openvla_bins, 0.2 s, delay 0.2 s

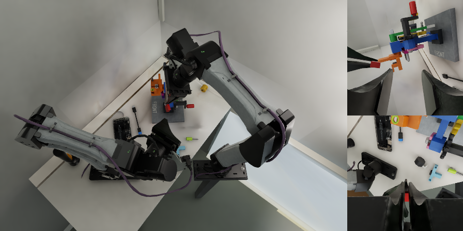R -21 -55 712, -47 25 84, 87 -2 49, 6. L -33 40 724, 48 -54 68, -24 67 70, 45. Camera 837, 1 -47 -88

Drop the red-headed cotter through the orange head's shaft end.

128 128 128 128 128 128 0 131 124 122 136 121 132 134
